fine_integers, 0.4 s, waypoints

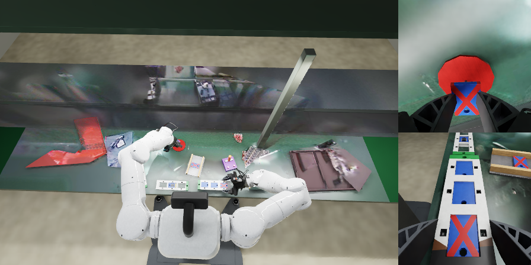R 300 -183 42, 0 79 -61, 100 0 0, 62. L 581 152 68, 30 -17 -94, 47 89 -1, 31. Camera -96 -41 1377, 51 2 -86, 3 -100 -1
30019,-18327,4166,-16784,-16714,-8266,6186,58100,15239,6760,6695,27188,-1275,3103

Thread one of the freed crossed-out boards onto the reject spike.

30016,-18317,4186,-16776,-16713,-8268,4778,57932,15203,3651,6703,27208,-1273,1724
